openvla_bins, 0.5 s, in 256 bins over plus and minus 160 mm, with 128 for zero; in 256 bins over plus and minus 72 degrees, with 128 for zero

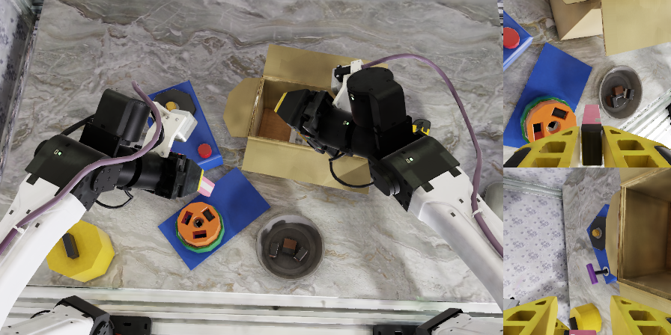R 58 -85 753, -68 -29 67, 55 40 74, 35. L -98 16 768, 57 12 81, 79 19 -58, 13. Camera 935, -2 -35 -94

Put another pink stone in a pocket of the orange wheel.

148 121 139 118 159 115 94 117 159 147 141 100 137 0
